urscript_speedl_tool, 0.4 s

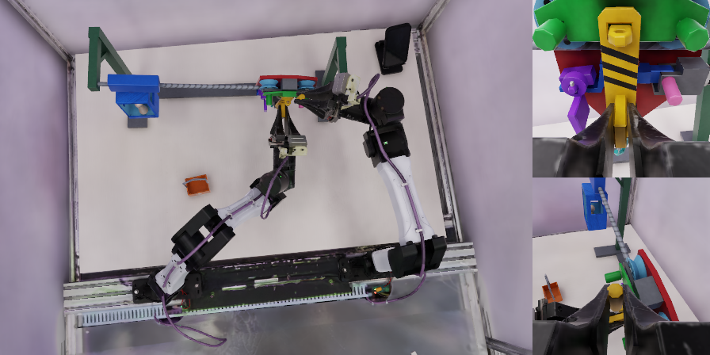R 85 977 370, -97 -4 25, 25 -9 96, 13. L 51 1116 389, 1 -36 93, 99 13 4, 10. Camera 1391, 1 98 19, 100 -1 0

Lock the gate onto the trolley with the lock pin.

speedl(in_tool([-0.004, -0.001, 0.027, 0.00, 0.00, 0.00]), a=5) # right
rq_move(255) # right
speedl(in_tool([0.000, 0.000, 0.000, 0.00, 0.00, 0.00]), a=5) # left
rq_move(242) # left
